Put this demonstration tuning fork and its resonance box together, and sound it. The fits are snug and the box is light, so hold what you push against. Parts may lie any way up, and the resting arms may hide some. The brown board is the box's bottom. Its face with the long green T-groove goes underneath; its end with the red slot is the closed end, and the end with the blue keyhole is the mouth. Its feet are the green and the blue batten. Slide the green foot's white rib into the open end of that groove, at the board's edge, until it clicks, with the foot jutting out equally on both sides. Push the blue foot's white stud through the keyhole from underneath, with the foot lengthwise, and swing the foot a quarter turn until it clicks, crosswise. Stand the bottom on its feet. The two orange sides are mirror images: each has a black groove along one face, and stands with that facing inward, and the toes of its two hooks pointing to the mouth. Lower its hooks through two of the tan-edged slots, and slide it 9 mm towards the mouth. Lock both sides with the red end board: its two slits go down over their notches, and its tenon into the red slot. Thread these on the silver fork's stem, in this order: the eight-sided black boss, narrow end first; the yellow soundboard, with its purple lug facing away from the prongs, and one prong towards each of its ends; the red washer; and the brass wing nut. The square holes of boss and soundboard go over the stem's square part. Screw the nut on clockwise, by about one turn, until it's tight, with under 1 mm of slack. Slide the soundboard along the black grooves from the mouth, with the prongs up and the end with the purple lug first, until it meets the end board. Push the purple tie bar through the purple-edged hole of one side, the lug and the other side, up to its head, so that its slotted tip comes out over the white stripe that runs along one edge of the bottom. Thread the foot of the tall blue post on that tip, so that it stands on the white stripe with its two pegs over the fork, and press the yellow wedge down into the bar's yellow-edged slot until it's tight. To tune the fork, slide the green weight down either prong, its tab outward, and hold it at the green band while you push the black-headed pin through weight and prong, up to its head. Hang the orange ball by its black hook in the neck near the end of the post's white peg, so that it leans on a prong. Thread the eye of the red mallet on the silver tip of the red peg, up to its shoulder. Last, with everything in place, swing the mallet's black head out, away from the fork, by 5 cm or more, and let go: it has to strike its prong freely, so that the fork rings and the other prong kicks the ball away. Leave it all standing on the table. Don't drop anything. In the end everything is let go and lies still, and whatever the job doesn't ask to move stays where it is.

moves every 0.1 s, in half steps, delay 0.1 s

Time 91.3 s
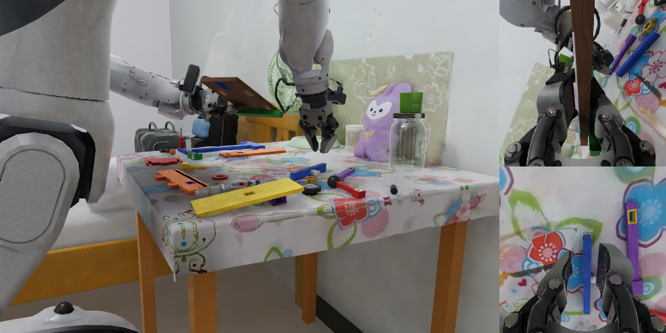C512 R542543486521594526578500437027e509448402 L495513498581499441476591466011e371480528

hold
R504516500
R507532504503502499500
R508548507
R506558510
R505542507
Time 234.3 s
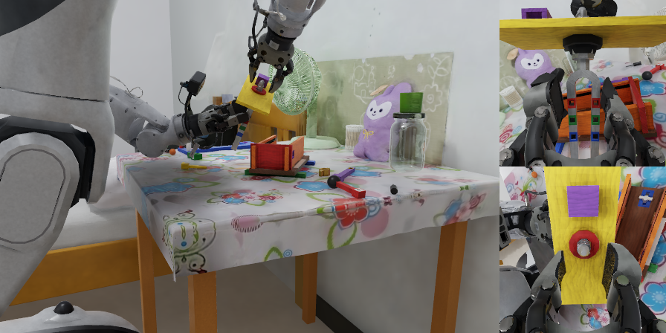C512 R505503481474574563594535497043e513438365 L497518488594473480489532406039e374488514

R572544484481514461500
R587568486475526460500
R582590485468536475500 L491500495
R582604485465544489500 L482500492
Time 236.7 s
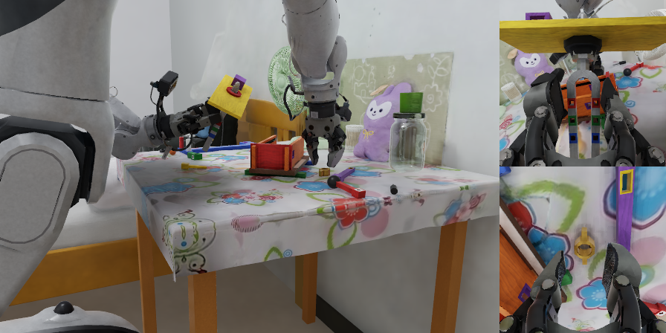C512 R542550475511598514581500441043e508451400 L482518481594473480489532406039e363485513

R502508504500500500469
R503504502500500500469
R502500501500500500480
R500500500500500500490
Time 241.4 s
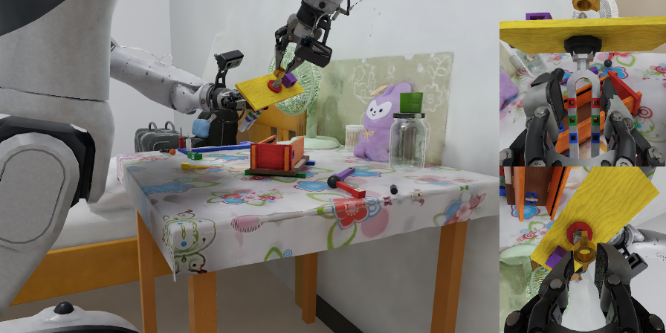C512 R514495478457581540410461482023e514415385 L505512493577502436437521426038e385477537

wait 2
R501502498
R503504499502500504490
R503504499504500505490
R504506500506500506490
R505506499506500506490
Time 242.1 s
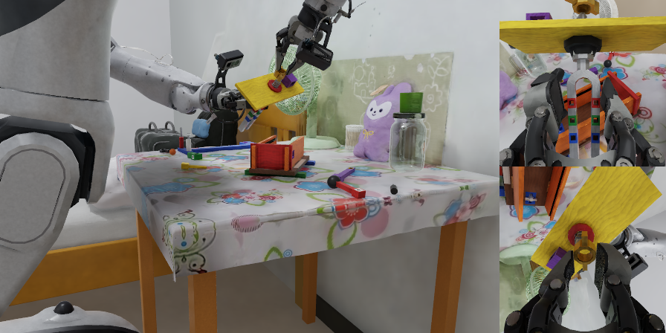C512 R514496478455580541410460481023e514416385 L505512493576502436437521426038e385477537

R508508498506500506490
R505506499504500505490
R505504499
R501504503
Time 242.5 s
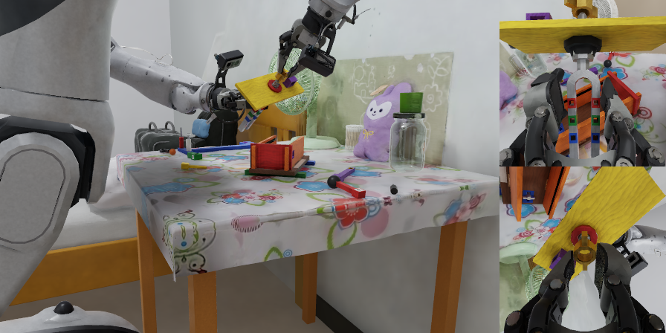C512 R515497478452577543412457479023e515419385 L505512493576502436437521425038e385477537

R497504505
R494506506e503518499
R494508506e501518498
R495506504
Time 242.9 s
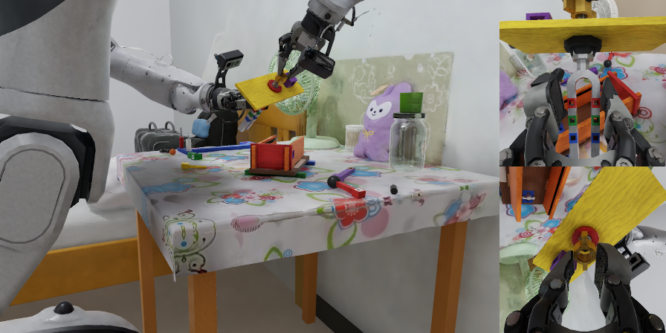C512 R515498479452577543412457479023e515420385 L505512493576502436437521425038e385477537

R496504502
R497504505
R494506506
R495504504
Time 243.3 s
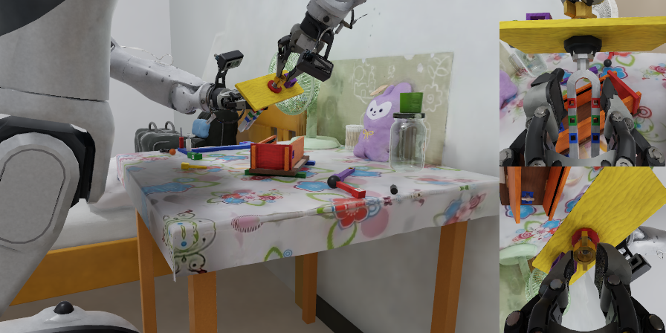C512 R514500480452577543412457479023e515421385 L505512493577503436437521425038e385477537

R496500502
hold
hold
R496500502501500503490
R496504502
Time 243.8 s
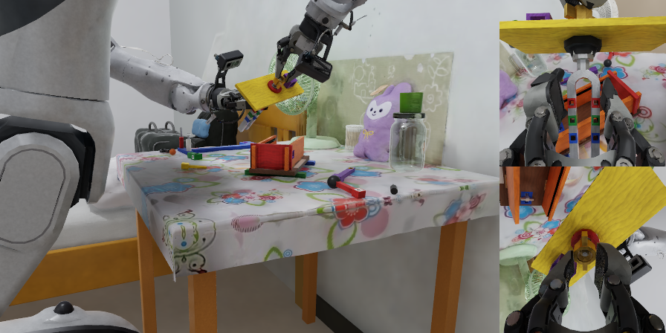C512 R514500480452576543412457479023e515422386 L505512493577502436437521425038e385477537

R496506502
R495506504501500503490
R498502503498506508490
R497500501493512512490
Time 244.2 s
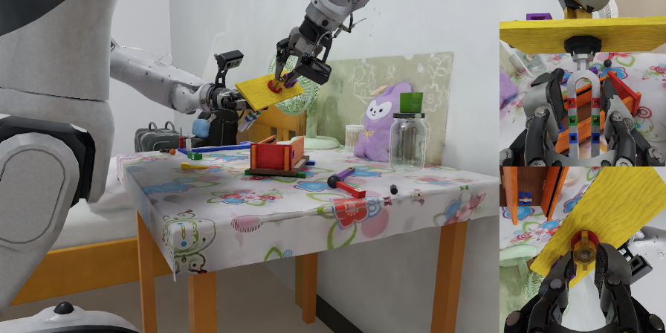C512 R513501481451575544413455480023e515423386 L505512493577502436437521425038e385477537

R497500501475536532490
R497502501458558552490
R497504501453566558490
R497504501453566558490
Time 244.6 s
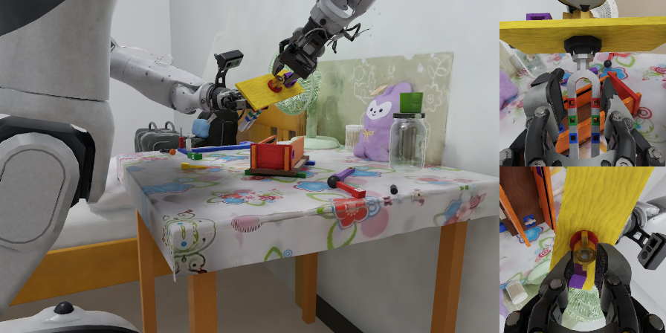C512 R513500481445570545429432519023e515425388 L505512493577502436437521425038e385477537

R496504502454566559490
R496504502454568559490
R497502501454568559490
R497502501454568559490
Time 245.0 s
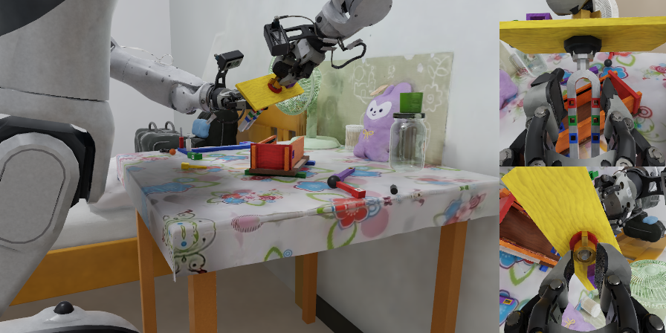C512 R513500482440562551484429568023e515428387 L505512493577502436437521425038e385477537

R497502501454568559490
R498502499454566559490
R497502498454566559490e501500470
R497502498454568559490e501484475
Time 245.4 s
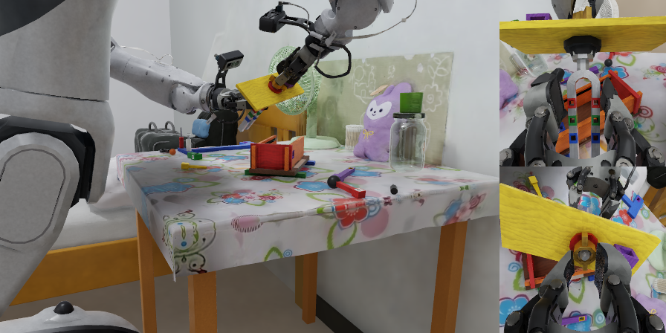C512 R513500483443555561549463579023e515431382 L505512493577503436437521425038e385477537

R497502498449570561490 L500498496
R496500495446574566490 L500498496
R496500495442580573490e499440497 L499498495
R494500494435588580490e497432501 L499498495
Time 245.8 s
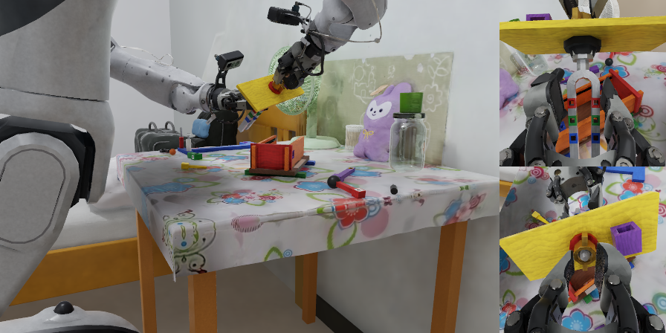C512 R514501483451554568583506556023e515427378 L505512494577503436437521425038e385477537

R494502494429596586490e495432504 L499498495
R492502493425602593490e495440501 L499498495
R490502490422604598490e494450499 L498498492
R488502489420606602490e495460497 L497498489
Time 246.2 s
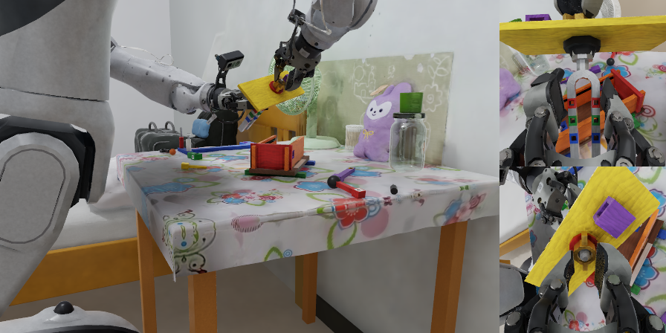C512 R515501484461558572587549507023e515420378 L505512494577503437438521425038e385477537

R485500487423602601490e495470497 L497498489
R482496487429596595490 L496498491
R482494492447572571490 L497498494
R486492501468544544490
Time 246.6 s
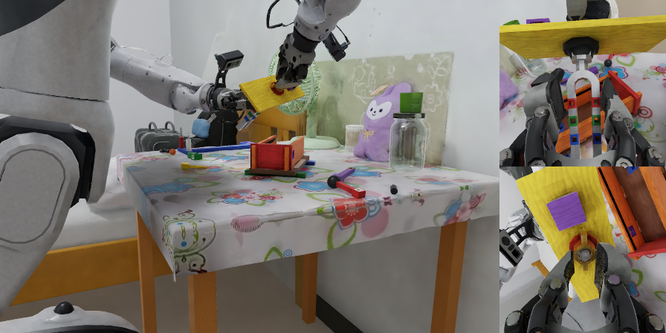C512 R515503482469570565530572437023e514415378 L505512493576502436437521426038e385477537

R489494503487516518490
R490494506 L502502504
R493496505 L502502504
R493496505
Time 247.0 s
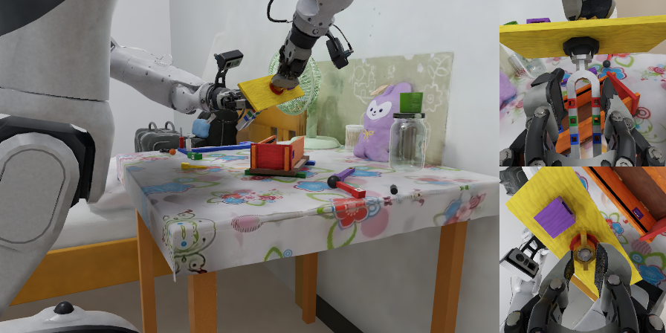C512 R515503482469572562512568427023e514415379 L505512492576502435436521426038e385477537

R491496504
R491496504
R491496504
R491496504
R491496504
R492496502
R494498503
R496498502
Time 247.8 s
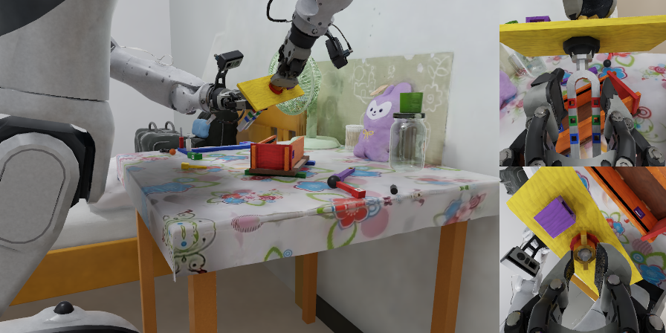C512 R514502482468572562512568427023e514415379 L505512493576502435436521426038e385477537

R496498502
hold
hold
R497500501500500500514
R497500501500500500511
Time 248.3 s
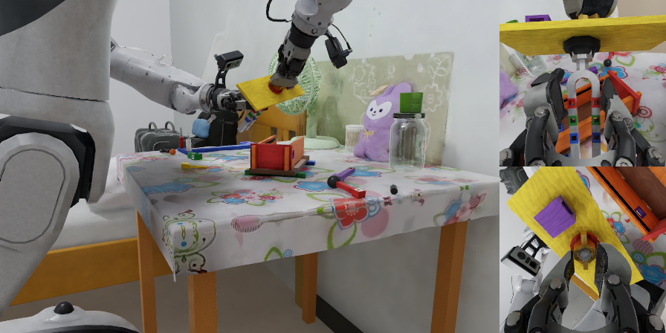C512 R514502482468572562512568428024e514415379 L505512493577502436437521425038e385477537

R501500498500500500507
R510502494
R516488479
R522476466499498497500
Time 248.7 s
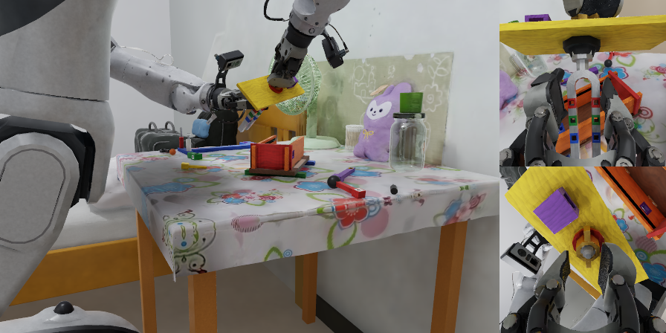C512 R512502483466571562512569428032e514415379 L505512493577502436437521425038e385477537

R513488457503484495467 L492496507504502498490
R499506453507470495467 L487494515507504495490
R482530439525464493480 L470488540525510489490
R471544430541460489500 L458480561539516481490
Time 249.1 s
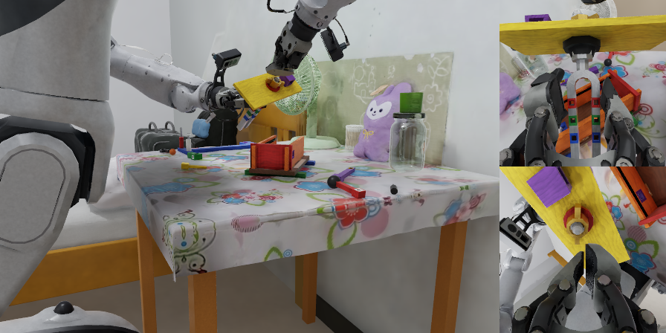C512 R510498475457567560526573437000e514414374 L503511495575503434435527428038e384475539

R468560428548482489500 L463478580555524472490
R475562439553508489500 L469482586568530466490
R482566451545530489500 L488492585574532464490
R488566461537542489500 L503500578576532465490
